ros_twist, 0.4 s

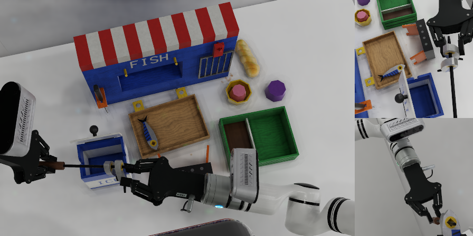R 287 121 213, 33 93 14, 90 -27 -35, 22. L 330 255 230, -8 -37 -93, -97 24 -1, 14. Camera 99 70 1032, 32 -6 -95, -19 -98 0

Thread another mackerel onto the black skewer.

right_twist: {linear: {x: 0.006, y: 0.027, z: -0.004}, angular: {x: 0.00, y: 0.00, z: 0.00}}
right_gripper: {position: 0.010}
left_twist: {linear: {x: 0.000, y: 0.000, z: 0.000}, angular: {x: 0.00, y: 0.00, z: 0.00}}
left_gripper: {position: 0.000}
